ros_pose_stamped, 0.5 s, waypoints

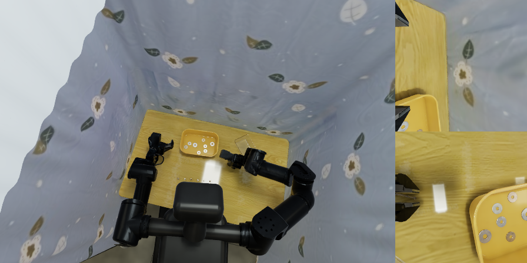R 367 -197 38, 13 26 -96, 96 -26 6, 15. L 458 219 161, 80 -15 -58, -18 -98 1, 107. Camera 64 6 1420, 34 1 -94, 8 -100 2
right_pose: {position: {x: 0.3671, y: -0.1967, z: 0.0380}, orientation: {x: -0.781, y: -0.606, z: -0.134, w: 0.064}}
right_gripper: {position: 0.0146}
left_pose: {position: {x: 0.4576, y: 0.2192, z: 0.1613}, orientation: {x: 0.884, y: -0.081, z: 0.458, w: 0.045}}
left_gripper: {position: 0.1066}

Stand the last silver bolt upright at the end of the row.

right_pose: {position: {x: 0.3671, y: -0.1980, z: 0.0391}, orientation: {x: -0.557, y: -0.819, z: -0.141, w: 0.018}}
right_gripper: {position: 0.0149}
